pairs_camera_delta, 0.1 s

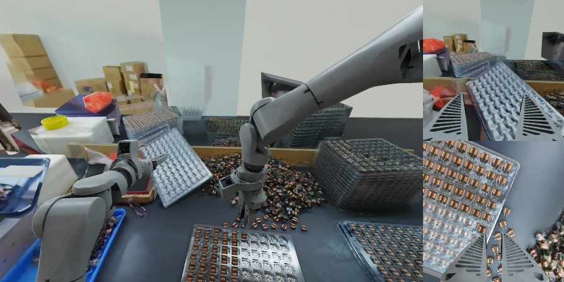R 114 278 595, -1 87 50, -28 -48 83, 31. L -246 60 687, 0 -17 98, 100 0 0, 119. Base. Camera 600, 1 -87 -50

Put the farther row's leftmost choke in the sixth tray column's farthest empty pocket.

R: position x=-1 y=-6 z=+9 rotation rx=+0.1 ry=-6.6 rz=-3.8 grip=+1 | L: position x=+0 y=+0 z=+0 rotation rx=-0.1 ry=-0.1 rz=+0.0 | base forward=+0 left=+0 turn_left=+0.0
